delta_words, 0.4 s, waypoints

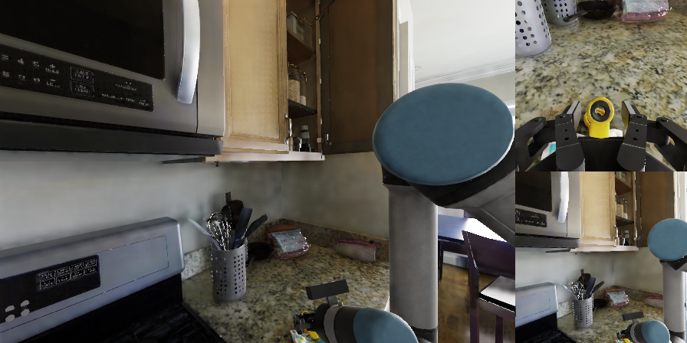R 128 414 511, -20 53 82, 97 0 24, 48. Camera 460, 0 3 100, 100 3 0

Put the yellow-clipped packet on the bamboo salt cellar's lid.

R left 3 down 10 away 9 tipaway 0 open 1
